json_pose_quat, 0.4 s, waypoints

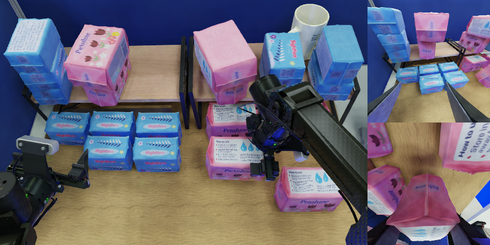R 394 -105 125, 7 21 -98, -100 -4 -8, 71. L 345 303 223, 95 -17 -27, -17 -98 0, 88. Camera 5 -5 859, 54 8 -83, 5 -100 -6
{"right": {"position": [0.394, -0.105, 0.125], "rotation": [0.100, -0.721, 0.684, 0.048], "gripper": 0.071}, "left": {"position": [0.345, 0.303, 0.223], "rotation": [0.054, 0.795, -0.069, 0.600], "gripper": 0.088}}

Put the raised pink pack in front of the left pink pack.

{"right": {"position": [0.414, -0.106, 0.094], "rotation": [0.107, -0.712, 0.693, 0.041], "gripper": 0.030}, "left": {"gripper": 0.089}}
